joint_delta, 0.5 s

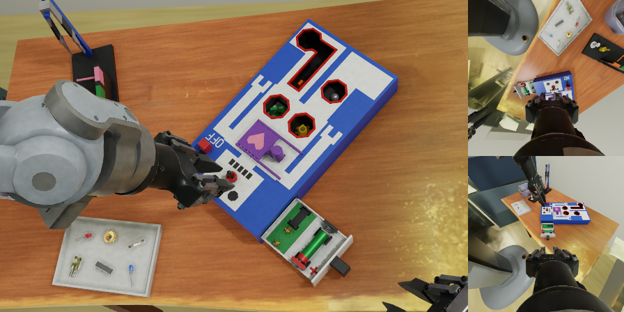R joints 6 -6 -87 131 51 -21 -8, 279 -223 113, 36 46 -81, 78 -63 -1, 25. L joints -23 -57 91 -110 68 -30 30, 418 -14 97, 23 -31 -92, 79 61 -1, 28. Camera 152 -199 850, 36 21 -91, 8 -98 -19

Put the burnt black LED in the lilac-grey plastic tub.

R500500500500500500500501 L458486536519493502459499
